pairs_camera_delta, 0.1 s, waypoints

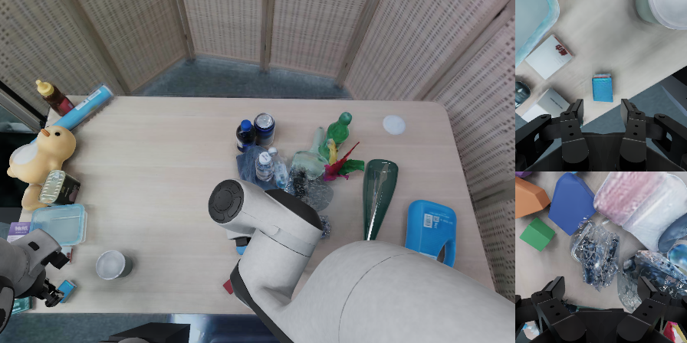R 80 130 752, 39 26 88, -18 -92 35, 85. L -485 272 709, -15 49 86, 80 56 -19, 45. Camera 854, 2 -36 -93

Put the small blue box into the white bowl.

R: position x=+0 y=+0 z=-1 | L: position x=-15 y=+27 z=+39 rotation rx=-2.3 ry=-1.8 rz=-2.2 grip=+1
